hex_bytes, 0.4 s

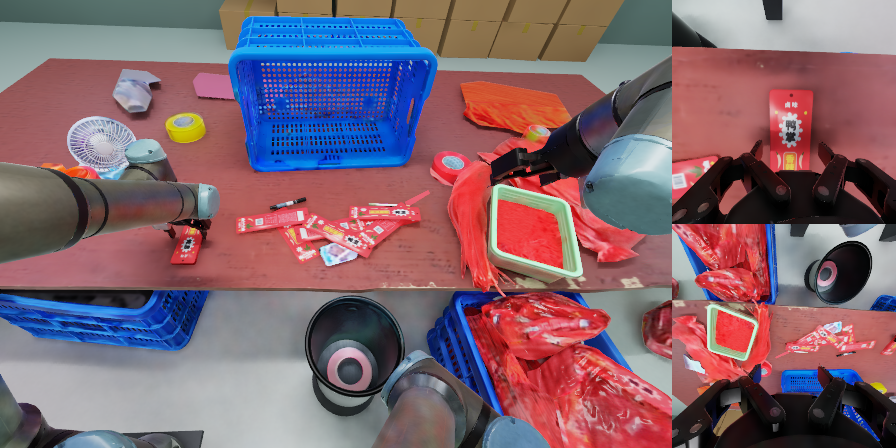R 331 342 408, -3 87 49, -100 0 -7, 88. L -411 743 574, 1 100 1, -100 1 -3, 88. Camera 769, 3 76 65, 100 -4 0

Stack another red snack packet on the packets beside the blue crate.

8008008008008008000007DF7A568A7FE80888F000
